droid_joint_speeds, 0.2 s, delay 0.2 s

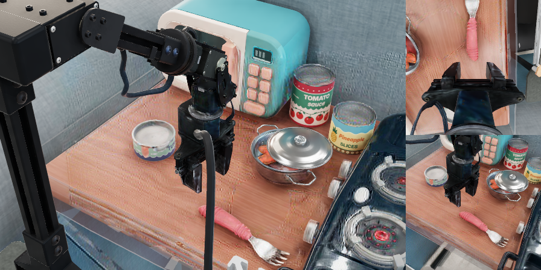R joints 4 -1 34 0 57 -79, 253 17 72, -3 -2 -100, -99 11 3, 42. Camera -168 -289 552, 63 46 -63, 59 -80 0

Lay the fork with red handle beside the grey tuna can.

[-0.17, 0.07, 0.13, -0.02, -0.21, -0.23, 0.17]
